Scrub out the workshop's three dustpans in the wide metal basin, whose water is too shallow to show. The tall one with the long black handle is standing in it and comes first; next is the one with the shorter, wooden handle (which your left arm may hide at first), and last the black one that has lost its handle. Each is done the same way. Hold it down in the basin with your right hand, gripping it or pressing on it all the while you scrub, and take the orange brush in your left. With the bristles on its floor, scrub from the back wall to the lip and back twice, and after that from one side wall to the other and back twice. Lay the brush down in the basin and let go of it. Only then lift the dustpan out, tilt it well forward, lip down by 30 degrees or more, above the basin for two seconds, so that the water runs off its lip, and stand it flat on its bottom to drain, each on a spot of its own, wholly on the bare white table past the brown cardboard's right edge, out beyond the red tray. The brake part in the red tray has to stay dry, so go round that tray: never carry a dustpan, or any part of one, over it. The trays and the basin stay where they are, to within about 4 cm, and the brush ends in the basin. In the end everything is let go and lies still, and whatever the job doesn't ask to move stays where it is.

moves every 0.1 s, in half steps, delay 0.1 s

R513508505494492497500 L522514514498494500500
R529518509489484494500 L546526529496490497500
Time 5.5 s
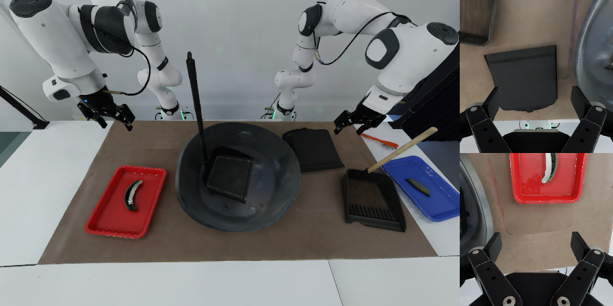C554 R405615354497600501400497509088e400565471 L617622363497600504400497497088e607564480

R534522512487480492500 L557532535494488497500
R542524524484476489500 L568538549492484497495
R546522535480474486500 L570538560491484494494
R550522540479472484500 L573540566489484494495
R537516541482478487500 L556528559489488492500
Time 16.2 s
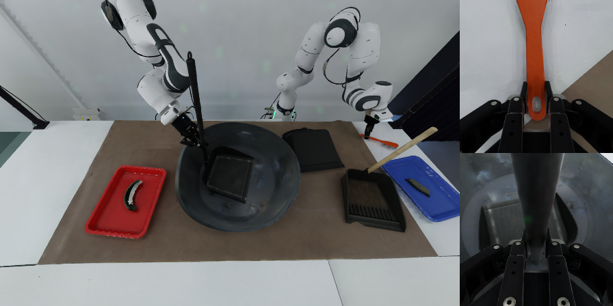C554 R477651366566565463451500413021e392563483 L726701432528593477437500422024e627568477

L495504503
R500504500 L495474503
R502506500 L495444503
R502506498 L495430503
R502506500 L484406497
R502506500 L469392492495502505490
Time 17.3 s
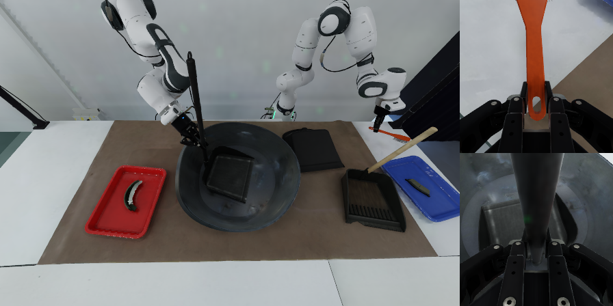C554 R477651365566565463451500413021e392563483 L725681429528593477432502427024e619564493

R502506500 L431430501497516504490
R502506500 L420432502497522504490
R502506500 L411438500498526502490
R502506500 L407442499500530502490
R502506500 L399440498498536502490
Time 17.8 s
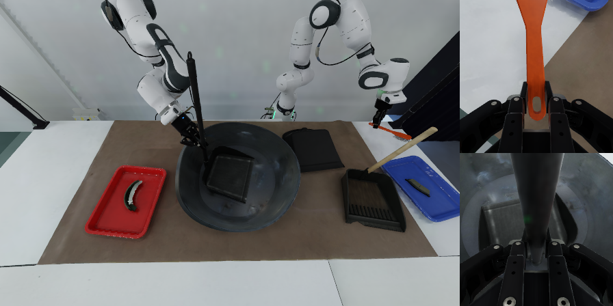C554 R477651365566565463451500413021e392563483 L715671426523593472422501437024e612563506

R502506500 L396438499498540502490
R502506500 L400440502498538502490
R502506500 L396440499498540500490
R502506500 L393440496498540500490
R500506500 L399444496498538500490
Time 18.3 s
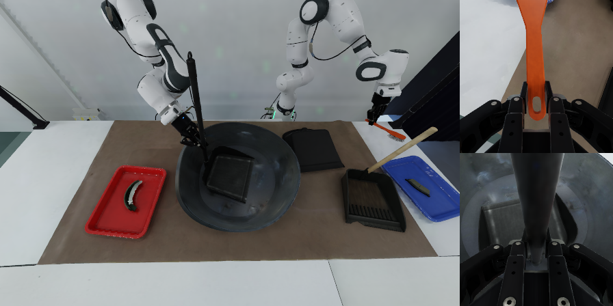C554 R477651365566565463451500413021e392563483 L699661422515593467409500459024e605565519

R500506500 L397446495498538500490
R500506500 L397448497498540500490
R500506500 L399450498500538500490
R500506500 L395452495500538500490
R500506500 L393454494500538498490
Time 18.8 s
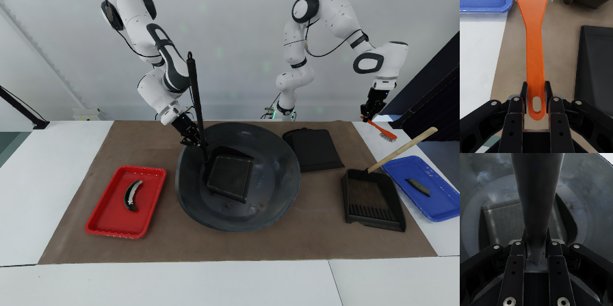C554 R477651365566565463451500413021e392563483 L684653418506593464402500481024e602568528

R500506500 L392456492500538498490
R500506500 L418468501500528498490
R500506500 L418472501500526500490
R500506500 L415474498500528500490
R500506500 L403472494502530500490
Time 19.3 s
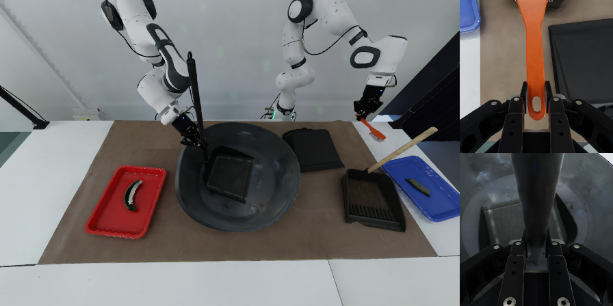C554 R477651365566565463451500413021e392563483 L670648413501594465400501500024e601570534

R500506500 L417476497500524500490
R500506500 L414476494500524500490
R500506500 L412478494502526500490
R500506500 L400478490502528500490
R500506500 L416480495502522502490
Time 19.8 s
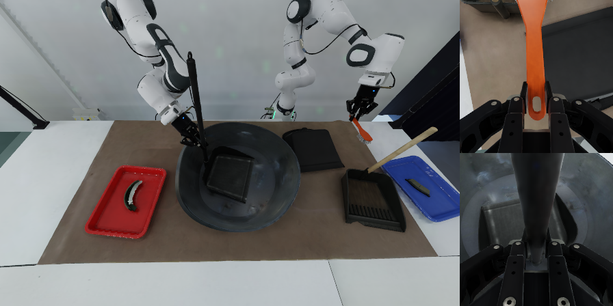C554 R477651365566565463451500413021e392563483 L655645408497594467401503516024e603571536

R500506500 L416478491502522502490
R500506500 L414478490501522504490
R500506500 L405476484501524504490
R500506500 L422476492502520502490
R500506500 L423476490504520503490
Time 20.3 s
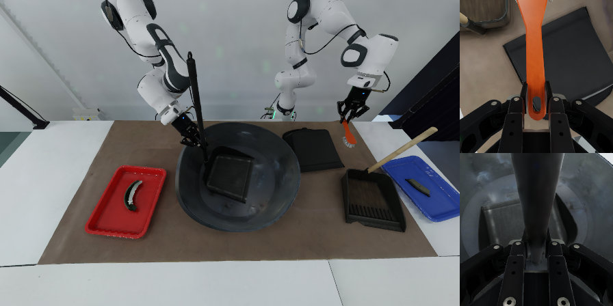C554 R477651365566565463451500413021e392563483 L642645403493595469404503529024e605571536

R500506500 L421476487504522503490
R500506500 L412476482506524503490
R500506500 L430480485504518503490
R500506500 L430482481506518501490
R500506500 L429484477508520501490
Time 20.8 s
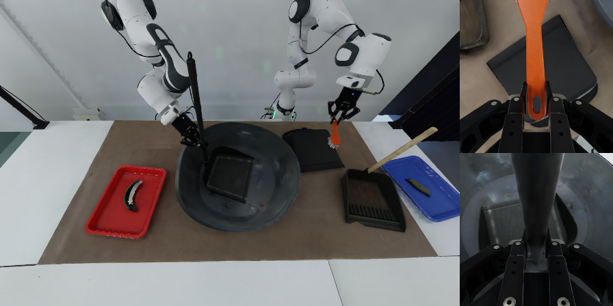C554 R477651365566565463451500413021e392563483 L627643398490595471409503542024e608571534

R500506500 L418484471508522501490
R500506500 L435486476508518501490
R500506500 L434486473508518499490
R500506500 L433486475508520499490
R500506500 L429484475508520499490
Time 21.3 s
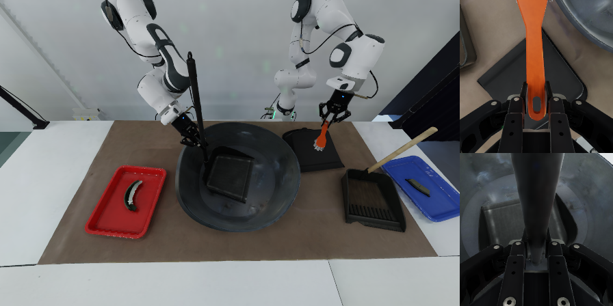C554 R477651365566565463451500413021e392563483 L613642393487596475416503554024e609568529

R500506500 L435484478508518501490
R500506500 L445484480508516501490
R500506500 L458486484508512501490
R500506500 L465486490508510501490
R500506500 L473486493506508501490
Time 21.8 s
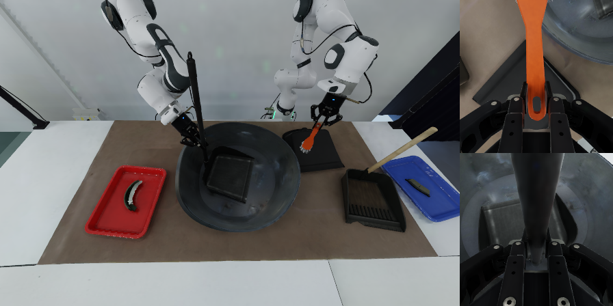C554 R477651365566565463451500413021e392563483 L604642388485596478421502561024e610566524

R500506500 L476484496506508501490
R500506500 L480484498506506501490
R500506500 L482484499506506501490
R500506500 L482486499504504501490
R500506500 L482486499504504501490
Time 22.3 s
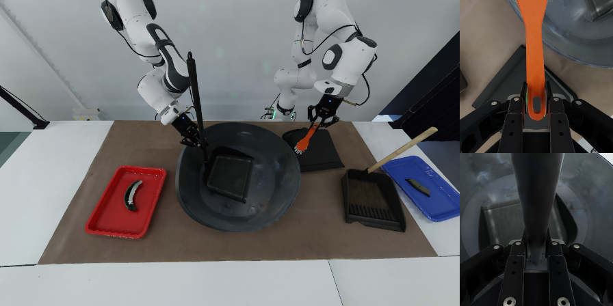C554 R477651365566565463451500413021e392563483 L600641387485597480424502564024e610565520

R500506500 L487486502
R500506500 L493486503
R500506500 L497486504
R500506500 L499486506
R500506500 L499488506
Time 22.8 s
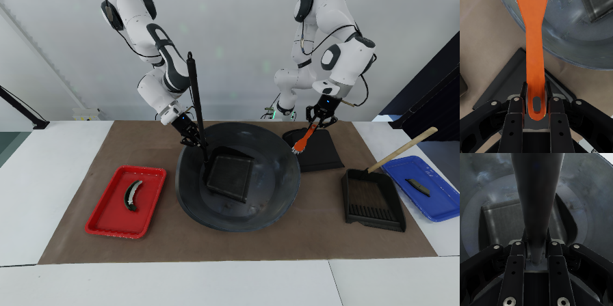C554 R477651365566565463451500413021e392563483 L598641386485597480424502565024e610565519

R500506500 L499488506
R500506500 L499488506
R500506500 L499488506
R500506500 L499486506
R500506500 L501488506
R500506500 L501492504
R500506500 L503496505
R500506500 L503496505
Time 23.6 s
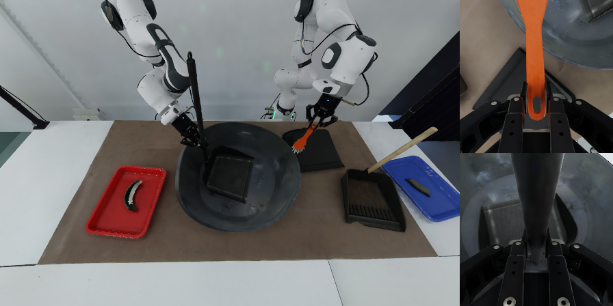C554 R477651365566565463451500413021e392563483 L598640386485597481425501566024e610565519

R500506500 L503496505
R500506500 L503496505
R500506500 L503496505
R500506500 L503496505
R500506500 L504496503
R500506500
R500506500
R500506500
R500506500
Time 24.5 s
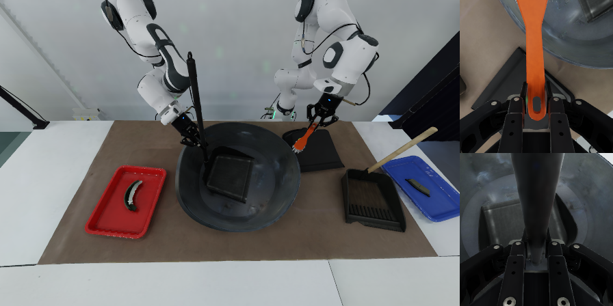C554 R477651365566565463451500413021e392563483 L598639386484597482425500566024e611565518

R500506500 L494500497500502498490e499498494
R500506500 L483504481501512494490e497494473
R500506500 L461508458502528490490e493486440
R500506500 L436518429503548484490e484482399
R500506500 L406534401504566476490e471480358
R500506500 L378552380505580472490e455486325
R500506500 L351572369505590471490e439498302
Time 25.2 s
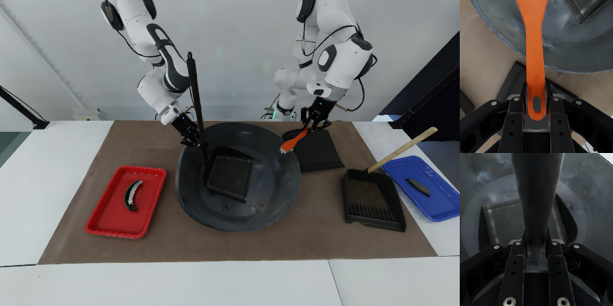C554 R477651365566565463451500413021e392563483 L585641378485598486446504584024e608564505

R500506500 L331590367505598471490e422514292
R500506500 L317606377505600471490e410534296
R500506500 L309618389505600474490e403552309
R500506500 L311624410504598478490e402566327
R500506500 L324622429503590482490e403574354
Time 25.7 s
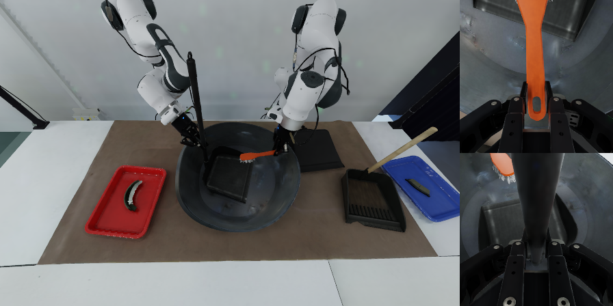C554 R477651365566565463451500413021e392563483 L544663360494600498511503599024e593569472

R500506500 L349612446503580486490e410574382
R500506500 L384592458500564488490e427566411
R500506500 L427562466499546492490e450550440
R500506500 L469530472497526493490e474530465
R500506500 L496508477497514495490
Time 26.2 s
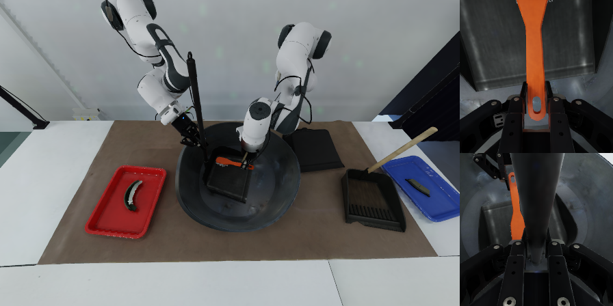C554 R477651365566565463451500413021e392563483 L523678356499600501542499591024e582578457

R500506500 L513496482496508497490
R500506500 L516494489496506497490
R500506500 L518496491499506496490
R500506500 L518498491499506496490
R500506500 L518498491499506496490
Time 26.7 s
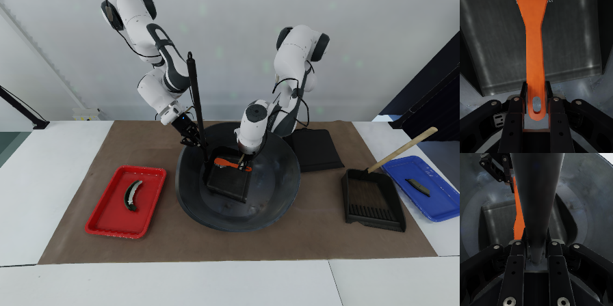C554 R477651365566565463451500413021e392563483 L522677355499600501543500590024e581579456

R500506500 L518500491497506495490
R500506500 L518500491497504495490
R500506500 L518502491
R500506500 L518502493
R500506500 L518502493
R500506500 L518502493
R500506500 L518502493
R500506500 L500516488498510498490
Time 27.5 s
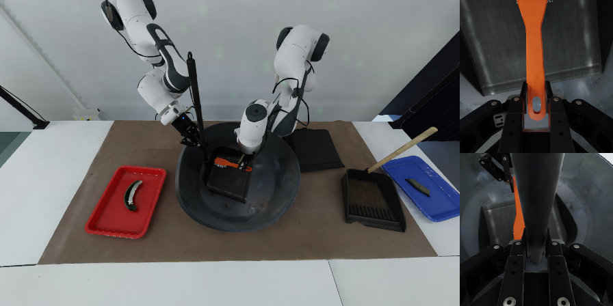C554 R477651365566565463451500413021e392563483 L523677355499600501544500590024e580579455

R500506500 L486526485498514498490
R500506500 L473536483500516500490
R500506500 L473532481498514500490
R500506500 L473532479498512502490
R500506500 L476530477498510502490
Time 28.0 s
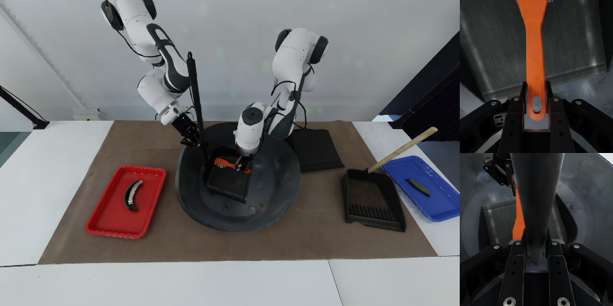C554 R477651365566565463451500413021e392563483 L521681354501600502550498587024e579581454

R500506500 L478528478498508502490
R500506500 L479524480496508501490
R500506500 L483524481496506501490
R500506500 L487524483496504501490
R500506500 L490524486
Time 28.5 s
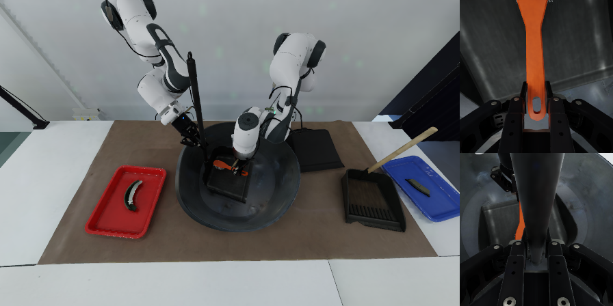C554 R477651365566565463451500413021e392563483 L519686353501600502552498585024e577584451

R500506500 L492524486
R500506500 L492518486
R500506500 L492512486
R500506500 L494510489
R500506500 L494510489
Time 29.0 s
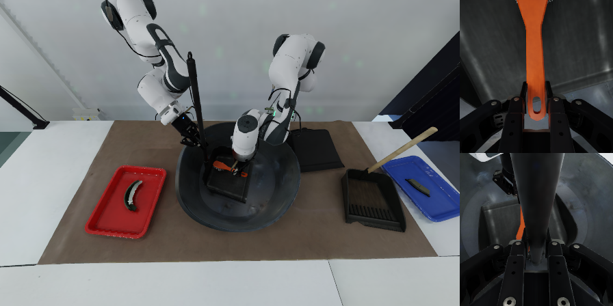C554 R477651365566565463451500413021e392563483 L519687353501600502552498585024e577584451

R500506500 L494510489
R500506500 L494510489
R500506500 L494510489
R500506500 L494510491
R500506500 L495508493
R500506500 L497506495
R500506500
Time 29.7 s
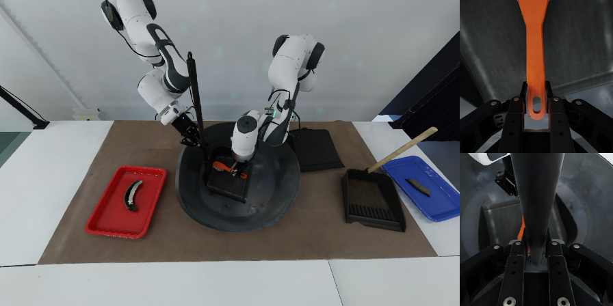C554 R477651365566565463451500413021e392563483 L518688351501600500553500585024e577585450

R500506500
R500506500
R500506500
R500506500 L525502484500510500490
R500506500 L552504471500520500490
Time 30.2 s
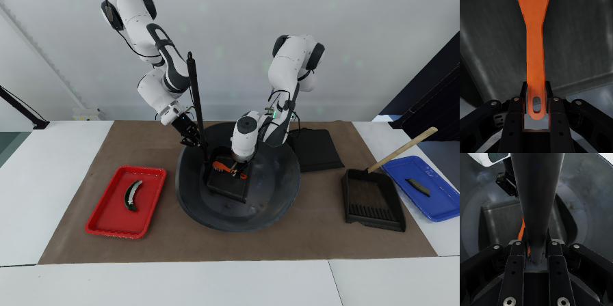C554 R477651365566565463451500413021e392563483 L518689351500600500554500584024e577585449

R500506500 L550504473500520500490
R500506500 L565504467500524500490
R500506500 L569502466500528500490
R500506500 L553500475502524500490
R500506500 L562498473502526500490
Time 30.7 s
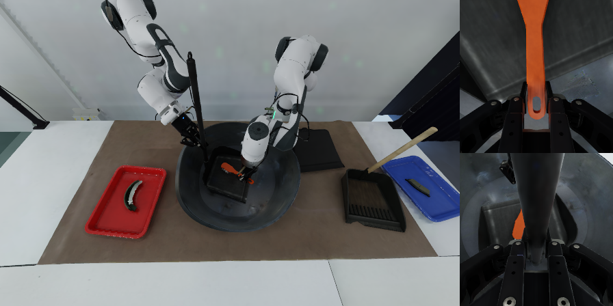C554 R477651365566565463451500413021e392563483 L531690344500600500568500574024e581585447

R500506500 L568498472502530500490
R500506500 L557496476500526500490
R500506500 L566496476500526500490
R500506500 L572496475500528500490
R500506500 L556496482500524500490
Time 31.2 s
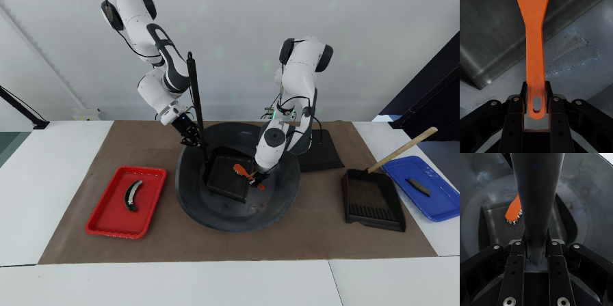C554 R477651365566565463451500413021e392563483 L543690338500600500580500561024e585586445

R500506500 L561496481502524500490
R500506500 L564498481502526500490
R500506500 L521498496502510500490
R500506500 L477498512502492500490
R500506500 L432498528500478500490
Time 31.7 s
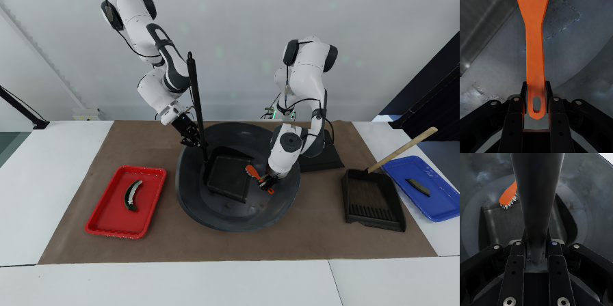C554 R477651365566565463451500413021e392563483 L551690336500600500585500553024e587586444

R500506500 L405498539500468500490
R500506500 L420496534500472500490
R500506500 L424498535500470498490
R500506500 L428498536500466498490
R500506500 L442498530500468498490
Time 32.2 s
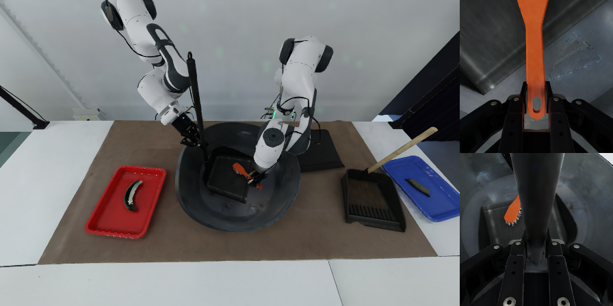C554 R477651365566565463451500413021e392563483 L534691343499600500574500567024e583586446

R500506500 L435498535500466498490
R500506500 L430498538500462498490
R500506500 L443496532498466498490
R500506500 L441496534498466498490
R500506500 L440496536498464498490
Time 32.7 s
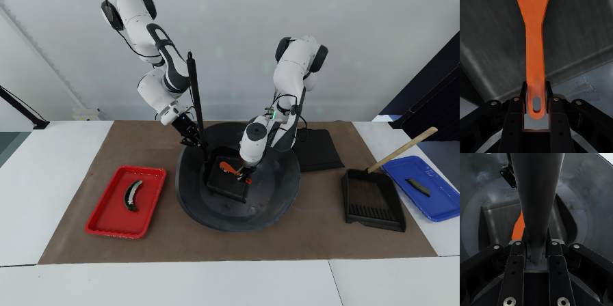C554 R477651365566565463451500413021e392563483 L522691348499600501562500578024e579586447

R500506500 L483498513498482498490
R500506500 L527498489498502498490
R500506500 L569498466498518498490
R500506500 L594500454498528498490
R500506500 L580500462500524500490
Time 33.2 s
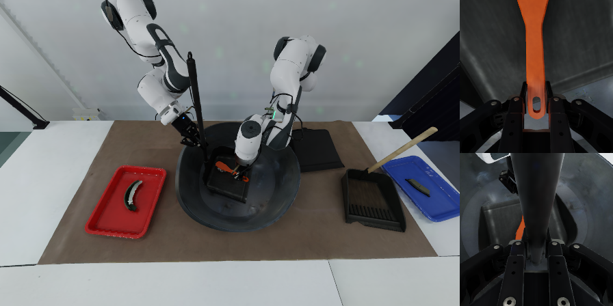C554 R477651365566565463451500413021e392563483 L526691346500600500564500577024e580586447

R500506500 L580500466500526500490
R500506500 L575498469500530500490
R500506500 L561498477500526500490
R500506500 L569498476500528500490
R500506500 L574498475500528500490
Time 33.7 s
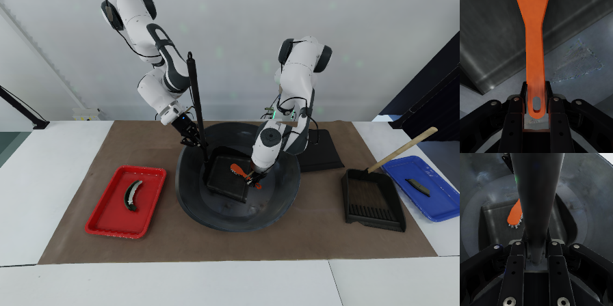C554 R477651365566565463451500413021e392563483 L540691340500600500577500564024e584586445

R500506500 L562498481500524500490
R500506500 L567498480500524500490
R500506500 L571498481500526500490
R500506502 L527500495500510500490
R500506502 L484500511502494500490
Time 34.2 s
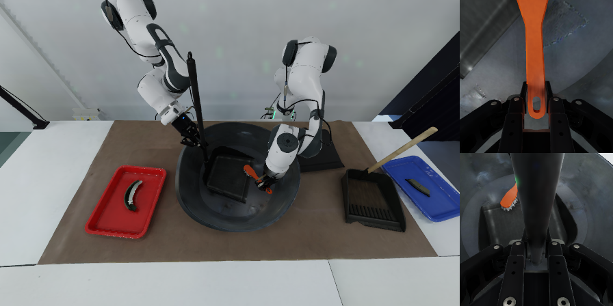C554 R477651365566565463451500413021e392563483 L552691335500600500584500554024e587586444

R500506502 L436500529502478500490
R500506500 L408500538500468500490
R500506502 L425498533500474500490
R500506502 L429498534500470500490
R500506502 L433498534500466500490
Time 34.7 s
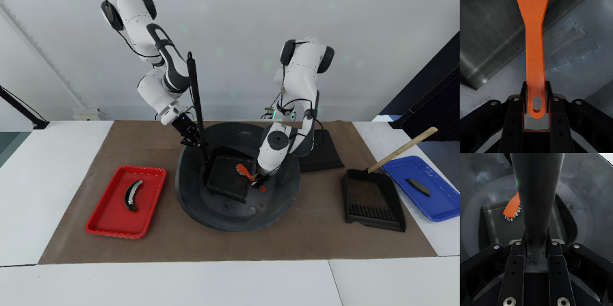C554 R477651365566565463451500413021e392563483 L538692340500600500577500564024e584586445

R500506500 L448498527500470500490
R500506502 L446498531500470498490
R500506502 L447498531500470498490
R500506502 L451498532500470498490
R500506502 L465498524500476498490
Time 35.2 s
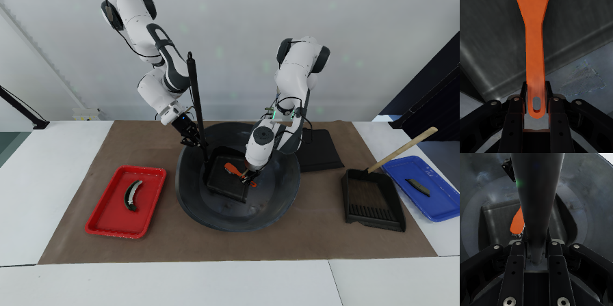C554 R477651365566565463451500413021e392563483 L528692345499600500566500575024e581586446

R500506502 L472498521500480498490
R500506502 L479498516498482498490
R500506502 L481496515498482498490
R500506502 L483496515498482498490
R500506500 L485496516498484498490
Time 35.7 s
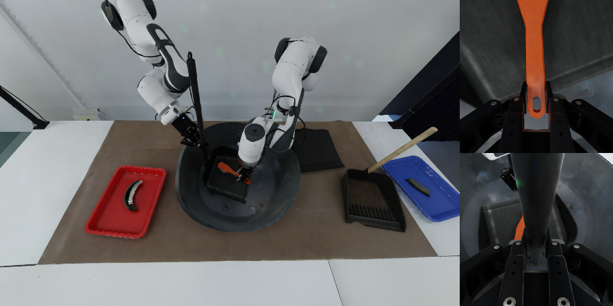C554 R477651365566565463451500413021e392563483 L522692348500600500560500580024e579586447

R500506502 L485498514500486498490
R500506502 L487498514500486498490
R500506502 L494498509500476498490
R500506502 L501498504500466498490
R500506502 L504496503498470498490
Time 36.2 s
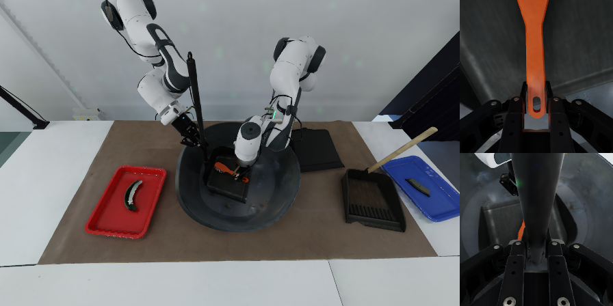C554 R477651365566565463451500413021e392563483 L520692349500600500553500585024e578586447

R500506502 L504496503500478500490
R500506502 L501496504500486500490
R500506502 L501496506500490500490
R500506502 L499496506500492500490
R500506502 L499496506500492500490
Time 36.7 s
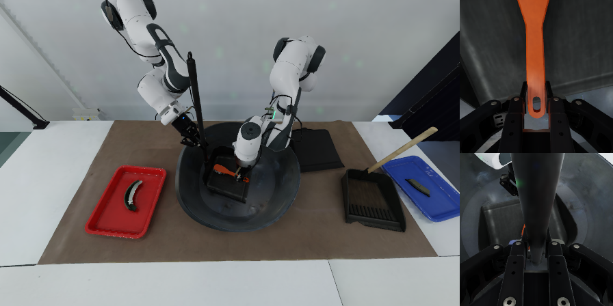C554 R477651365566565463451500413021e392563483 L521692349500600500548500588024e577587448

R500506502 L499496506500492500490
R500506502 L499496506500492500490
R500506502 L499496506500492500490
R500506502 L499496506500492500490
R500506502 L499496506500494500490
R500506502 L497496508
R500506502 L497496508
R500506502 L499496506
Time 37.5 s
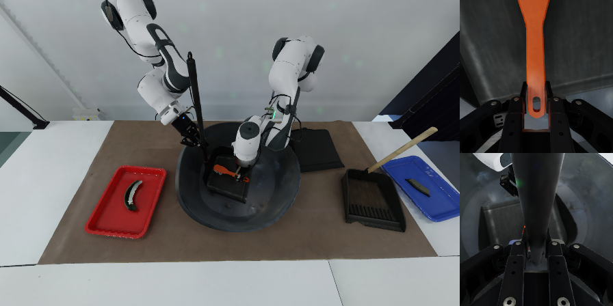C554 R477651365566565463451500413021e392563483 L521693349502600499546500589024e577587448

R500506502 L499496506
R500506502 L501496504501484504490
R500506502 L504496503501468504490
R500506502 L508498501501456504490
R500506502 L508498501502452502490
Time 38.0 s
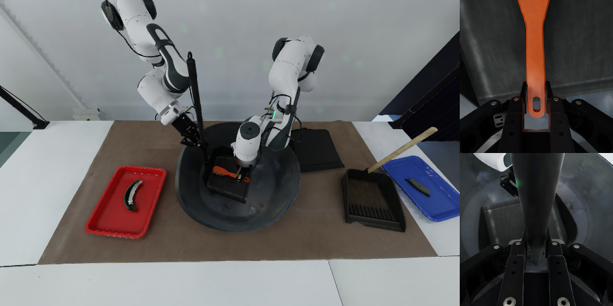C554 R477651365566565463451500413021e392563483 L522692348501600499532500595024e576587448

R500506502 L508498503502448502490
R500506502 L508500503502446502490
R500506502 L508500503501446504490
R500506502 L508500503501446504490
R500506502 L508502503501448504490
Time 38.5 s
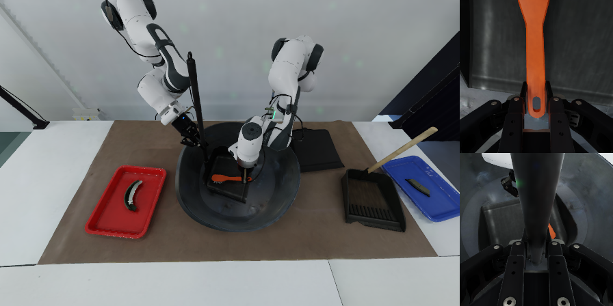C554 R477651365566565463451500413021e392563483 L524692347501600499501501600024e576586449

R500506502 L508502503502450502490
R500506502 L508504503502454502490
R500506502 L507504505502456502490
R500506502 L503506507504490503490
R500506502 L501506506504524503490
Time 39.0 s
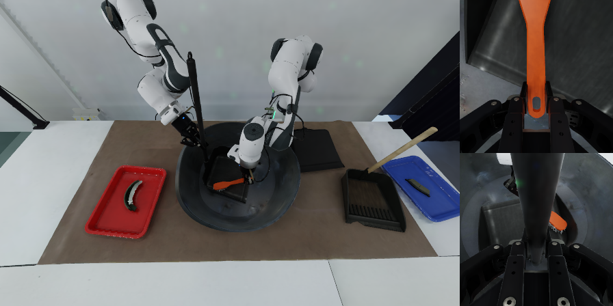C554 R477651365566565463451500413021e392563483 L525692346502600499476501597024e575587449

R500506502 L501506506504564503490
R500506502 L501506506504594503490
R500506502 L501506506504620503490
R500506502 L506506503504634503490
R500506502 L510504502502644500490
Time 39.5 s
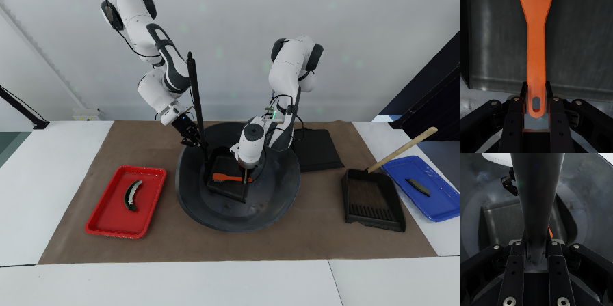C554 R477651365566565463451500413021e392563483 L524693347500600500537500593024e577587448

R500506502 L510504502500648500490
R500506502 L508504501500642500490
R500506502 L508504503500634500490
R500506502 L508504503500614500490
R500506502 L508504503500598498490
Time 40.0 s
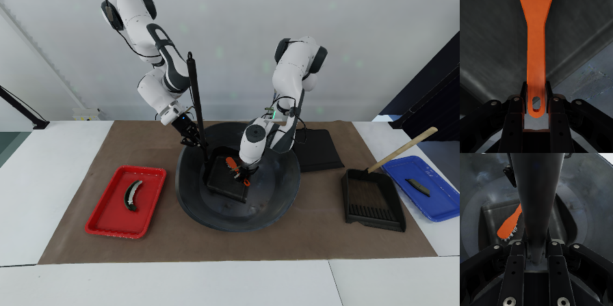C554 R477651365566565463451500413021e392563483 L524693347499600500593501536024e580587446

R500506502 L508502503500544498490
R500506502 L508502503500496498490
R500506502 L508502503500446498490
R500506502 L508502503500414498490
R500506502 L508502503500386498490
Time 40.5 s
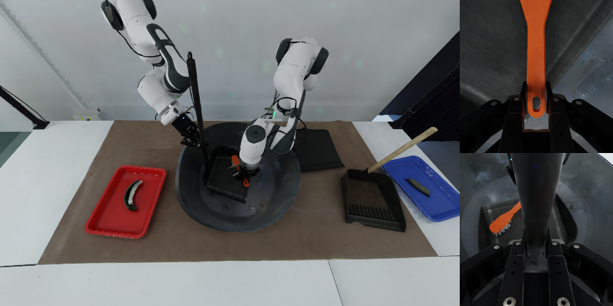C554 R477651365566565463451500413021e392563483 L525694347500600500589500545024e580587446

R500506502 L503502505500370500490
R500506502 L499502508500360502490
R500506502 L497502508499358504490
R500506502 L499502508501364504490
R500506502 L501504508501370504490
